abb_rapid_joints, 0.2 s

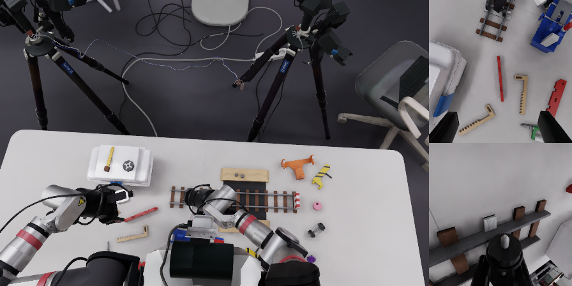R joints -40 -10 47 -70 151 -43 -41, 324 84 39, 25 49 -84, -2 86 50, 22. L joints 12 74 6 -118 -93 -60 -34, 236 332 213, 11 -37 -92, -94 -33 2, 87. Camera 46 -34 1358, 37 2 -93, 5 -100 -1
T_ROB_R: MoveAbsJ [-39.6,-10.4,46.8,-69.8,150.8,-42.9,-40.8], vmax, fine, tool0;
T_ROB_R: g_MoveTo 22.1;
T_ROB_L: MoveAbsJ [11.7,74.4,6.2,-118.1,-93.4,-60.4,-33.8], vmax, fine, tool0;
T_ROB_L: g_MoveTo 86.8;

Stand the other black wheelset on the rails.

T_ROB_R: MoveAbsJ [-38.9,-11.5,46.9,-72.6,150.8,-44.1,-40.3], vmax, fine, tool0;
T_ROB_R: g_MoveTo 22.9;
